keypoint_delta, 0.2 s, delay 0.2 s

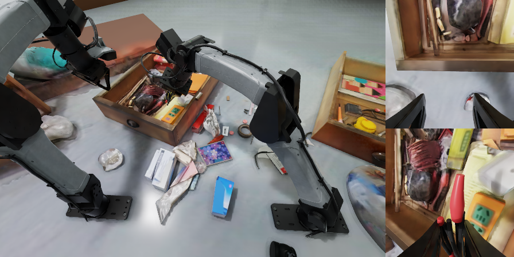R -103 402 485, -40 83 38, 85 49 -17, 25. L -330 328 446, 0 98 20, 89 9 -44, 51. Camera 557, -3 80 60, 100 4 0

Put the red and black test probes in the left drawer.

R449537499488483509470489501 L500500500504501498496500502
